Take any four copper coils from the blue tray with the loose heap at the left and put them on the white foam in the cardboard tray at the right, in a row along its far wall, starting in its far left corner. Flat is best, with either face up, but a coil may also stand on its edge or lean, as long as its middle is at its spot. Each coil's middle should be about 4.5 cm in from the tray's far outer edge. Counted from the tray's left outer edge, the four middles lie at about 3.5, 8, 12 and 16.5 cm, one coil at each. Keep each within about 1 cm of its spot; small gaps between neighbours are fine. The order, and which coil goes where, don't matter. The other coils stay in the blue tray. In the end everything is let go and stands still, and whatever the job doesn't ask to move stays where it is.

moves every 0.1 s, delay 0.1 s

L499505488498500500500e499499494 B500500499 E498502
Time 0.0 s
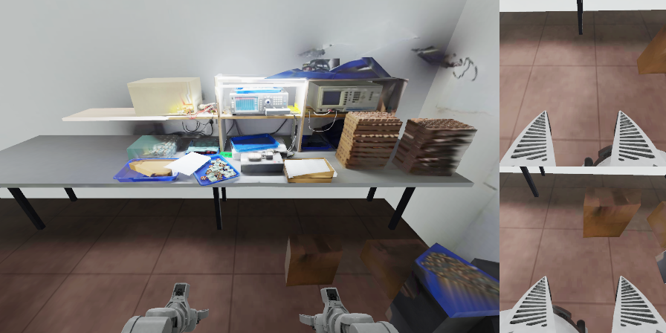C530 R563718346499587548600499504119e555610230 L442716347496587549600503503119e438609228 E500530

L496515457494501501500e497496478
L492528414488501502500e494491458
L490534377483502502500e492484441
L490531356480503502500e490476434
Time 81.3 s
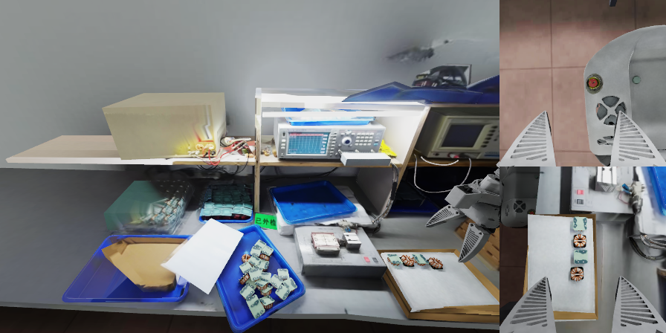C530 R656634361486599505502496600119e623542289 L438729263494599510599506492119e432592193 E500530

R497498500503501498500e515460480
R498498500503501498500e515460480
R498499500503501498500e515460480
R498499500503501498500e515460480
R498499499503501497500e515460480
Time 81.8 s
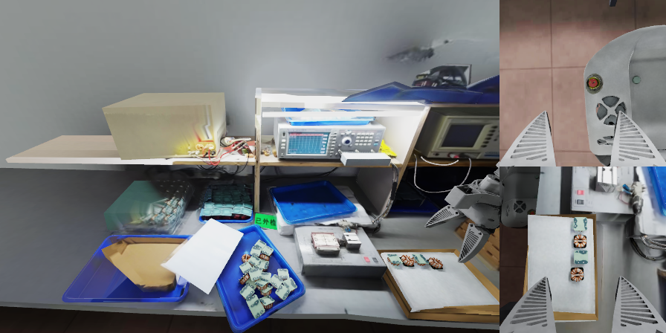C530 R656633361486599505502495600119e623542289 L438729263494599510599506492119e432592193 E500530

R498500499502501497500e515461480
R498500499502501497500e515461480
R498500499502501497500e515461480
R498500499502501497500e515461480
R498500499502501497500e515461480
R498500499502501497500e515461480
R501501498500501500500e500499500
R502503494498502500500e501497499
R504506488497504501500e502494498
R507508482495506500500e503491496
R507510479494507500500e504489495
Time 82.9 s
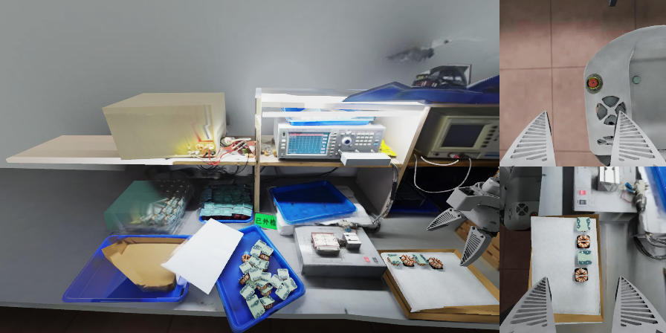C530 R656635357484599502506499600119e624541288 L438729263494599510599506492119e432592193 E500530

R505512477494507500500e505486494
R504513475494506499500e507481492
R501511478495504498500e508477490
R498508485497502497500e508475488
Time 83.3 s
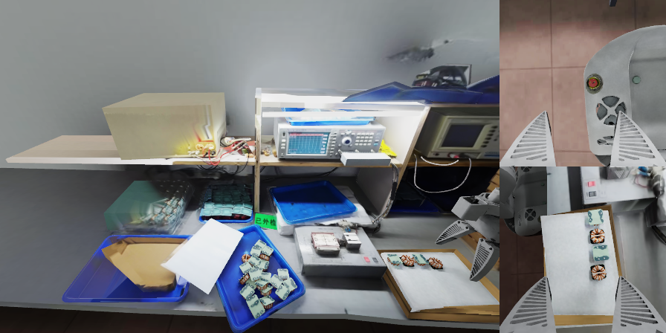C530 R657640348484598494513508599119e626538286 L438729263494599510599506492119e432592193 E500530

R497505493499500495500e509475485
R495499505502497494500e509479484
R496495514504495494500e507485487
R498492520505495494500e505489489
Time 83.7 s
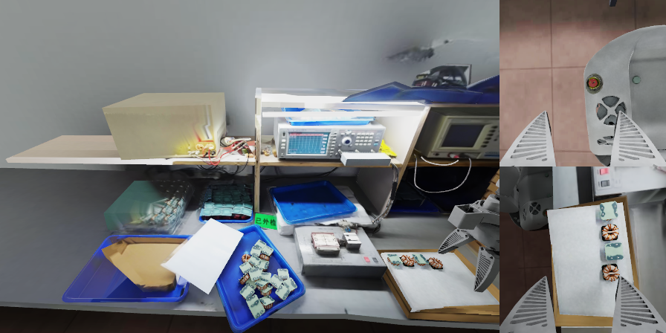C530 R656642346491599492510509599119e628531282 L438729263494599510599506492119e432592193 E500530

R501491522506494493500e504491491
R501489524507494493500e504492491
R502487524507495494500e503494492
R502488522506497495500e502496495
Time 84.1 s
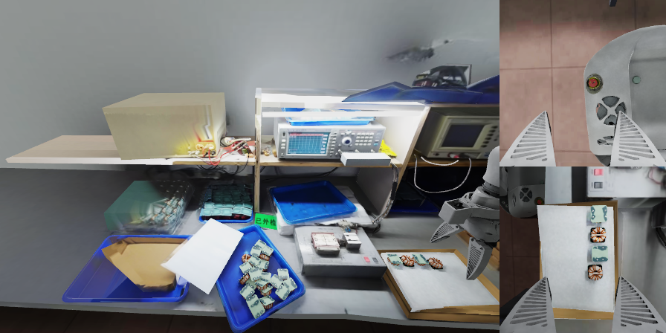C530 R656638354501600499502501600119e629528279 L438729263494599510599506492119e432592193 E500530

R503492515504498496500e501498497
R502496507502499498500e501499499
R503498503
R503499503
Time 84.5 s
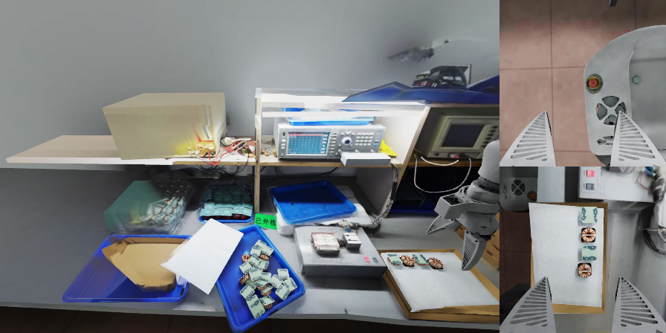C530 R656636357503600502500498600119e630527278 L438729263494599510599506492119e432592193 E500530

R503500502
R503500502
R503500502
R502500501
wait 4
R500506501500500500460
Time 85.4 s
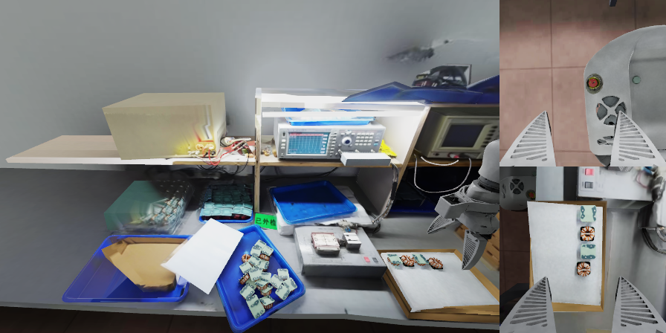C530 R656636358504600503500497600119e630527278 L438729263494599510599506492119e432592193 E500530

R499512502500500500460
R498515501500500500460
R497510500500500501473
R497510500500501501482
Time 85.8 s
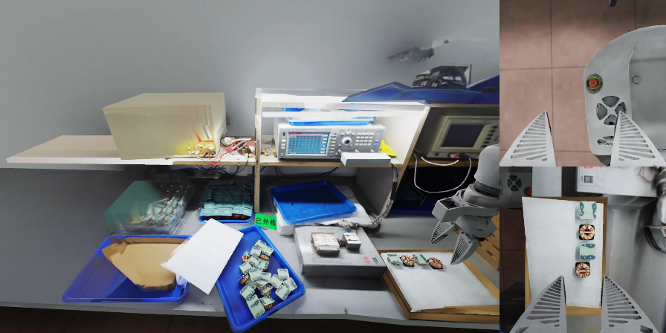C530 R657640358505600503500497600051e629529279 L438729263494599510599506492119e432592193 E500530

R497513501
R497515500
R498516499
R498514499
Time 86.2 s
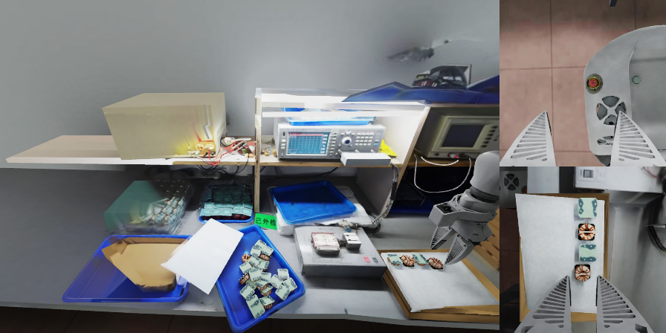C530 R657646358505600503501497600047e629531280 L438729263494599510599506492119e432592193 E500530

R497512499
R497512500
R497511500
R497510499
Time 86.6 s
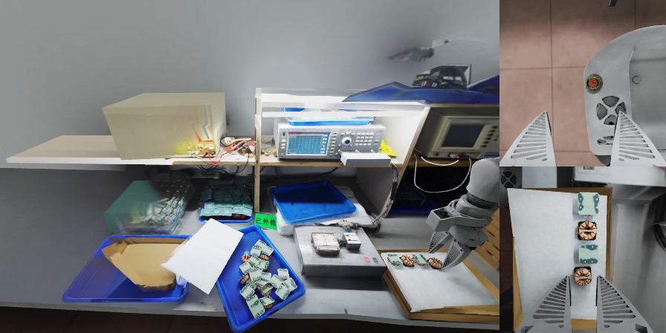C530 R657650358505600503501497600047e628533282 L438729263494599510599506492119e432592193 E500530

R496508500
R497507500
R497506500
R497505500
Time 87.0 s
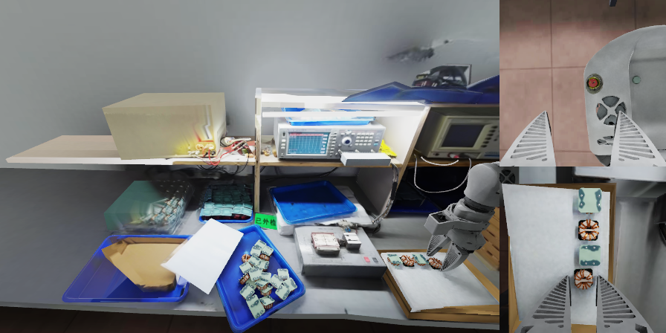C530 R657653358505600503501497600047e628534282 L438729263494599510599506492119e432592193 E500530

R496502501500500501478
R496500501500500501478
R497500501500500501490
R497500501500500501493
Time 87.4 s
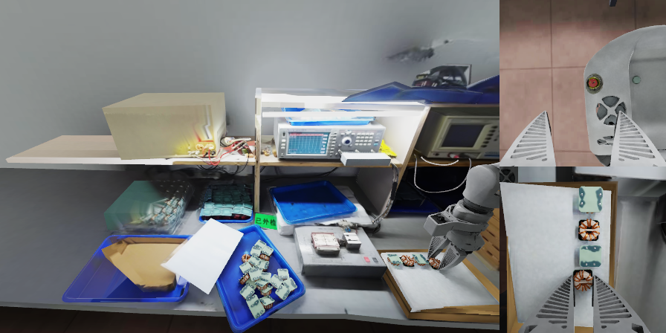C530 R657654358505600503500497600033e627534283 L438729263494599510599506492119e432592193 E500530

R497500500500500501493
R498500500500500501493
R498497500
R499495500
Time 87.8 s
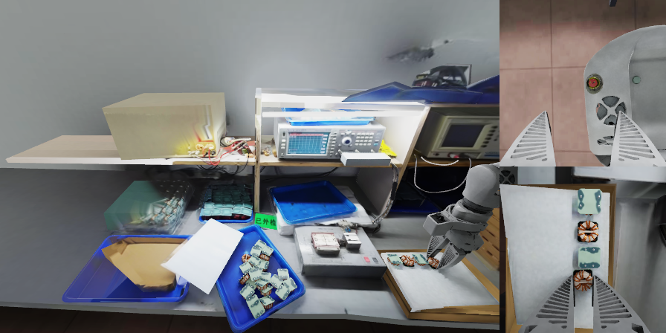C530 R656653358504600503500497600033e627534283 L438729263494599510599506492119e432592193 E500530

R500495503
R501496505
R500499507
R499502506
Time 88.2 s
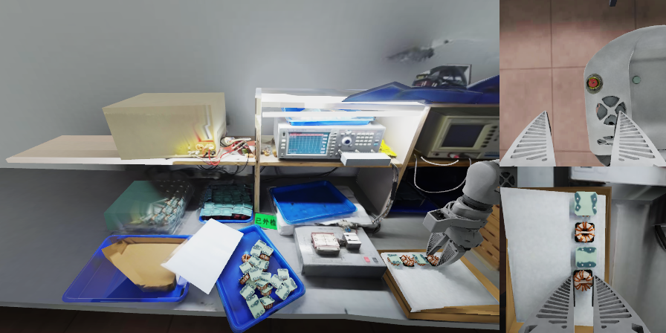C530 R656652361504600503501497600033e627535284 L438729263494599510599506492119e432592193 E500530

R500504502
R500504499
R500503499
R499503500
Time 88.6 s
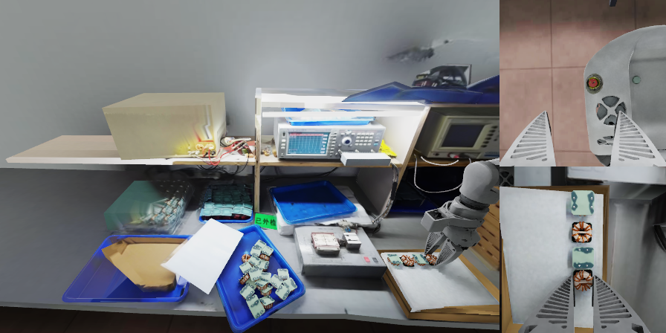C530 R656653361504600503501497600033e626536285 L438729263494599510599506492119e432592193 E500530

R500502500
hold
R500500501500500500514
R499500501500500500513
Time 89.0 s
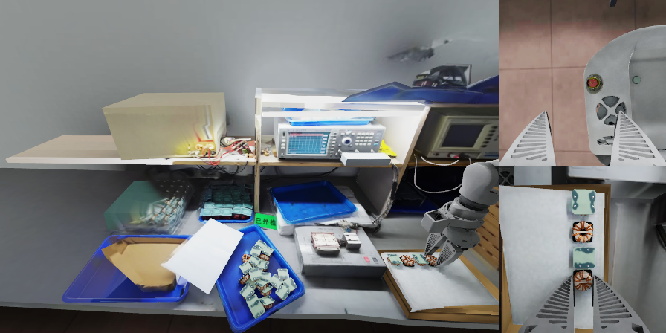C530 R656653361504600502501498600036e626536285 L438729263494599510599506492119e432592193 E500530

R499500501500500500509
hold
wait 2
R500496500
R500492500
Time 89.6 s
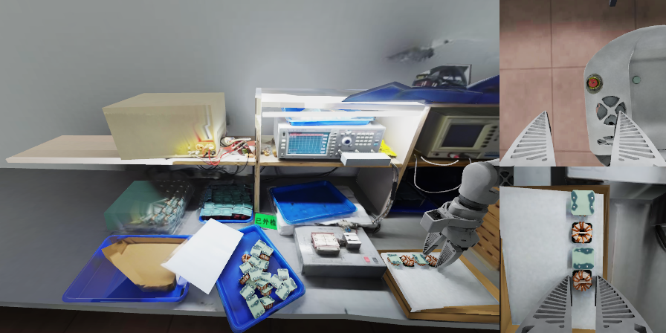C530 R656653361504600503500497600044e626536285 L438729263494599510599506492119e432592193 E500530

R501488500
R503486499
R504485499500500499540
R504484499500500499540
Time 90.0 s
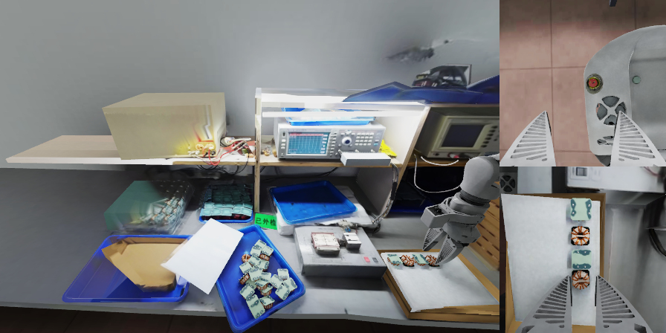C530 R655648362503600503500497600061e627533284 L438729263494599510599506492119e432592193 E500530

R504484499500500499540
R504484499500500499540
R503484499500500499529
R503489499500500499512
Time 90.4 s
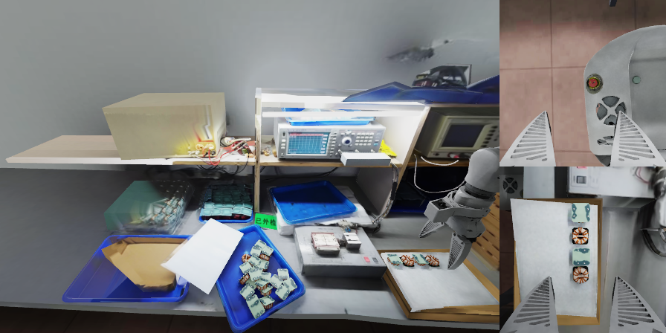C530 R655642362503600503500497600117e627530283 L438729263494599510599506492119e432592193 E500530

R504489499
R504487497
R504484498
R504483499
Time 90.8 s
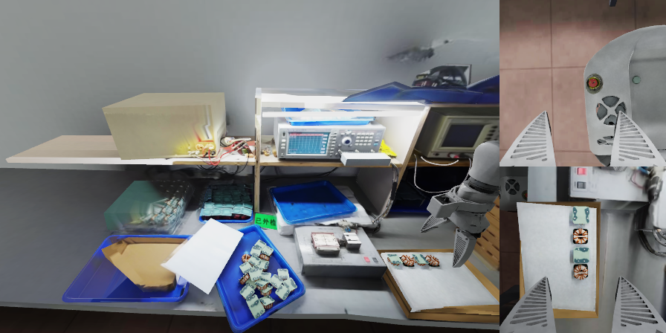C530 R655638362503600503500497600119e628528282 L438729263494599510599506492119e432592193 E500530

R504484499
R503490499
R503496499
R504499497
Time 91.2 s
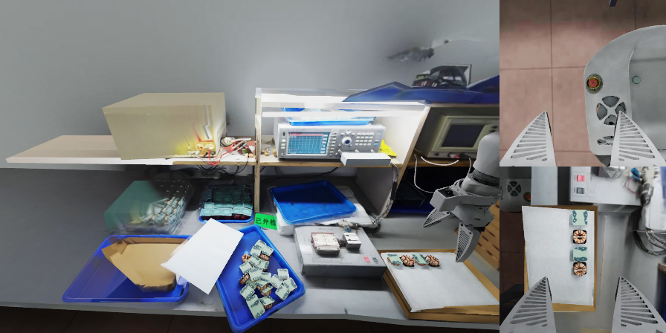C530 R655634362503600504500496600119e628527281 L438729263494599510599506492119e432592193 E500530

R504500497
R504500497
R503500498
hold
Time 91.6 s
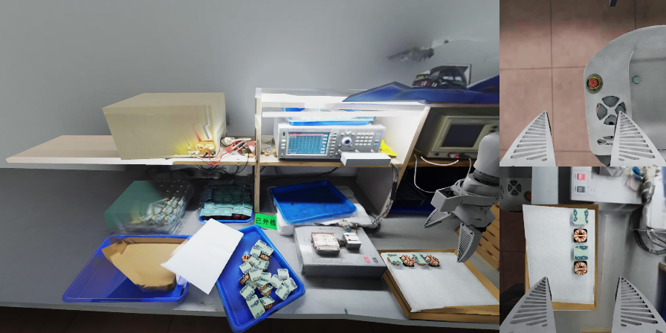C530 R656633361504600503500497600119e628527281 L438729263494599510599506492119e432592193 E500530

hold
hold
hold
hold
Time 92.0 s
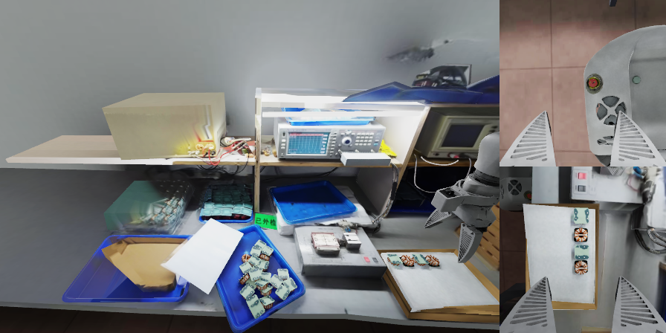C530 R656634361504600503500497600119e628527281 L438729263494599510599506492119e432592193 E500530

hold
hold
hold
hold
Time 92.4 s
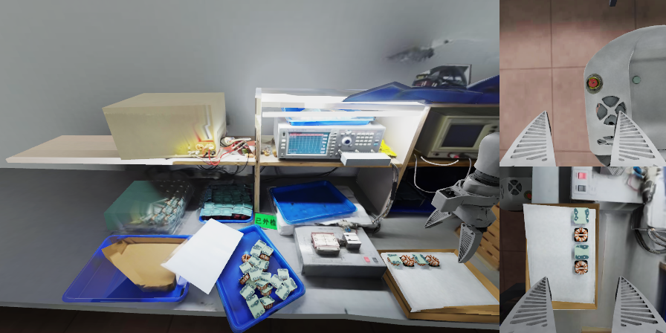C530 R656634361504600503500497600119e628527281 L438729263494599510599506492119e432592193 E500530

hold
hold
hold
hold
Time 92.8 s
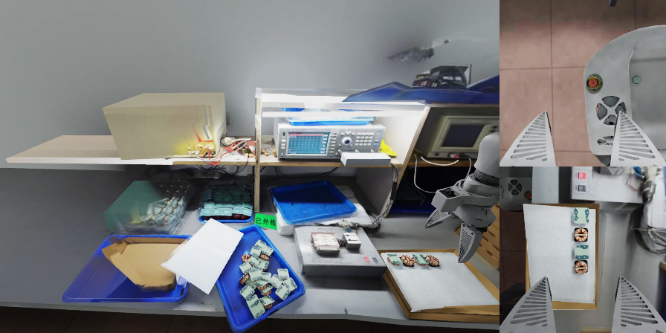C530 R656634361504600503500497600119e628527281 L438729263494599510599506492119e432592193 E500530

done
